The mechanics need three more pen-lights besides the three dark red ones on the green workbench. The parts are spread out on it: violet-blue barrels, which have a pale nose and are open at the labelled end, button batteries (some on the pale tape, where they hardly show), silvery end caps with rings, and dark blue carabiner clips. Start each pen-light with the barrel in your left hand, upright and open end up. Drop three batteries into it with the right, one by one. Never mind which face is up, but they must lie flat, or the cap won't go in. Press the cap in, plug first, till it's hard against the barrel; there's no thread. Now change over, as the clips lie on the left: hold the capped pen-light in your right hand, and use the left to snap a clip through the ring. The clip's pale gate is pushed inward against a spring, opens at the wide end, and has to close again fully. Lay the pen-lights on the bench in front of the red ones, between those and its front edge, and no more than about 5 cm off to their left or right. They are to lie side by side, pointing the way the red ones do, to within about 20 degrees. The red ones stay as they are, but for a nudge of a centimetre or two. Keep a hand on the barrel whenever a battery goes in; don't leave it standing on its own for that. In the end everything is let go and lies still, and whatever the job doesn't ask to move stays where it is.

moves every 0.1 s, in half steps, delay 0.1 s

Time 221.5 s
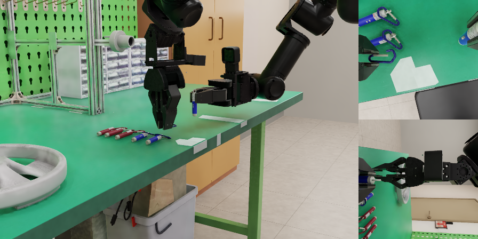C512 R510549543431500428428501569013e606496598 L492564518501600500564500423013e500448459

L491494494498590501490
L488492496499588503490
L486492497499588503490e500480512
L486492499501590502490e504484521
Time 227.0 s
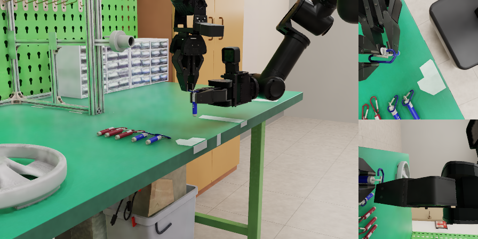C512 R510549543431500428428501569013e606496598 L506545547500600500414500449013e507439485

L489500509e498518501
L488498507e498520497
L490500506
L489498505
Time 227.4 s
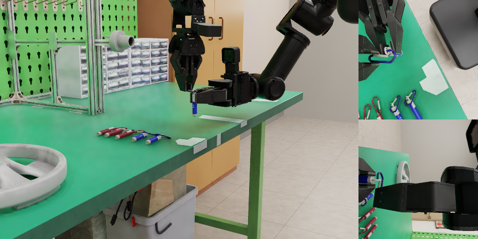C512 R510549543431500428428501569013e606496598 L505545549500600500414500449013e507441485

L490498504
L492500502
L493500500
L493498500
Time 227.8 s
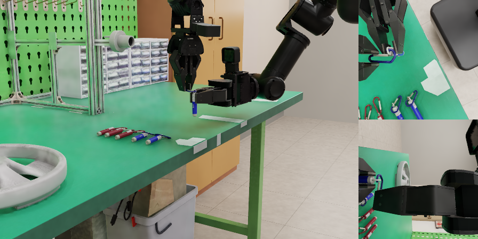C512 R510549543431500428428501569013e606496598 L505545549501600500414501449013e507441486

L493498500
L493498500
L493498500
L496498500
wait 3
L497500499500500500516
L497500499500500500516
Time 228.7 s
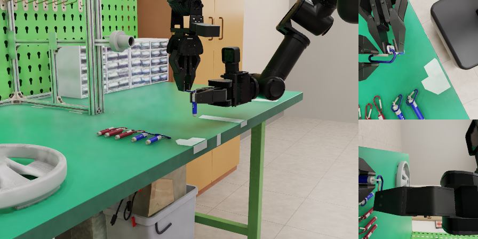C512 R510549543431500428428501569013e606496598 L504545549500600500414500449013e507441486

L500500500500500500513
hold
hold
hold
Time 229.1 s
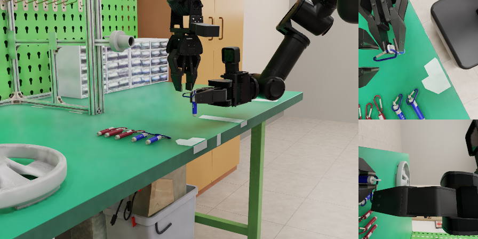C512 R510549543431500428428501569013e606496598 L504545549500600500414500449027e507441486

hold
L502474499502500499500
L501450497502500496500
R500500500470500467490 L498458492513496487500
R500500500439500434490 L502480487521492477500
R506494499429500426490 L504500476523490472500
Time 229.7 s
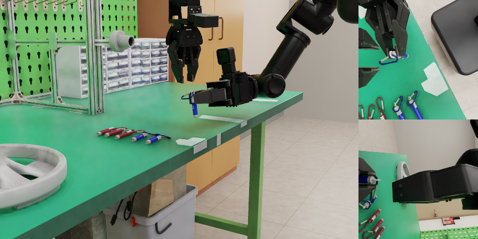C512 R510550543431501428430524567013e607494600 L505538548507600506415509448027e505439480

R503492501430500428490 L510510475522490470500
R501492502428498429490e516488518 L513514471521490469500
R499492503430500428490e509494511 L512512474522490470500
R499492506429502426490 L510514475522490470500
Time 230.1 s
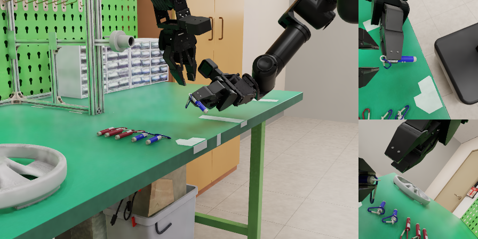C512 R510549543431501427463586536012e610491605 L506539544526593524423535447027e501443466

R500496504430500428490 L510514475522492470500
R496496505463500462490 L509514473522490470500
R497500502493500493490 L508514474522490470500
L508516474522490470500
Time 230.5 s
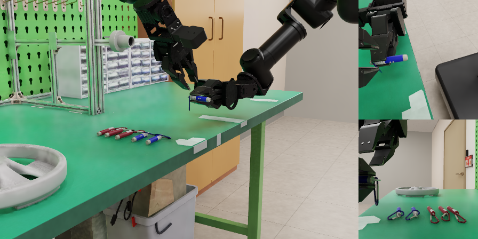C512 R510549543431500428500600500013e608490605 L509540540544580541436559451027e500449455

L508514474520490471500
L507516472520490471500
L507514472522490470500
L515522482518490472500
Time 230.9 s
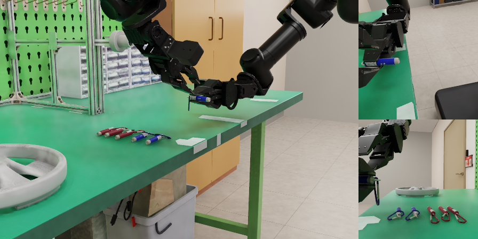C512 R510549543431500428500600500013e608490604 L510541536556561556454579460027e501455448

L521530492517490473500
L526530505509494485500
L523528511
L522514517
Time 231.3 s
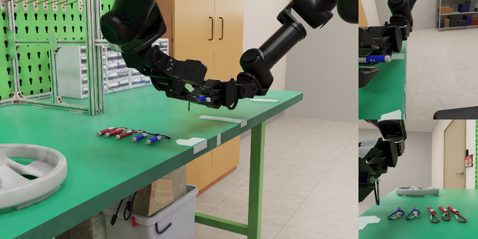C512 R510549543431500428500600500013e608490604 L514546535560548564467588466027e503462447

L518512515
L515510509
L512510509
L512510509
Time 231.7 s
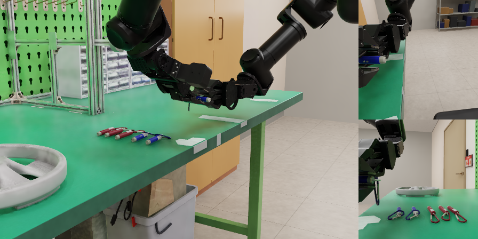C512 R510549543431500428500600500013e608490604 L517547538560548564467588466027e503464449

L512510509
L511510510
L509506506
L504504502
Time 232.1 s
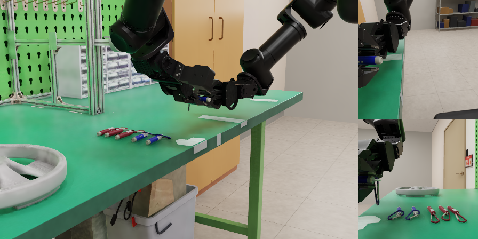C512 R510549543431500428500600500013e608490604 L518549540561547564467588466027e503465450

hold
L502504499501500497473
L502504499501500497473
L504502500499500498484
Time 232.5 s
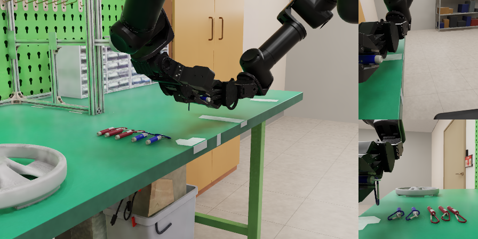C512 R510549543431500428500600500013e608490604 L518549540561547564467588466015e503465450

L506500501499500498488
L504498500502500499488
L504498500502500499488
L503498501
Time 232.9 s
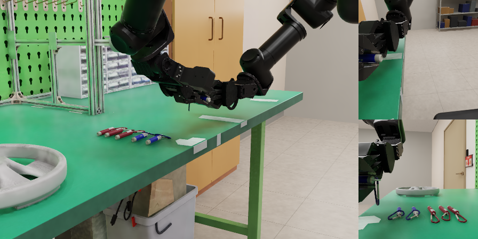C512 R510549543431500428500600500013e608490604 L518550540560547564467588466012e503465450

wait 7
R498500501500500500514 L503498501500502500509
R498500501500500500514
R498500501500500500511
L492502498
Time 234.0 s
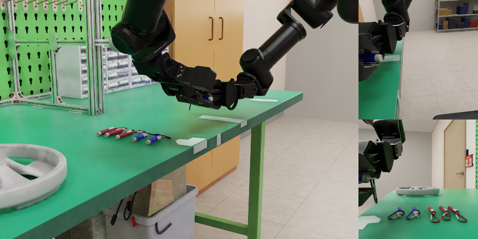C512 R510549543431500428500600500023e608490604 L520549540562546564468589467013e503465450

L492502498
L493502500
L494502499
R518500517
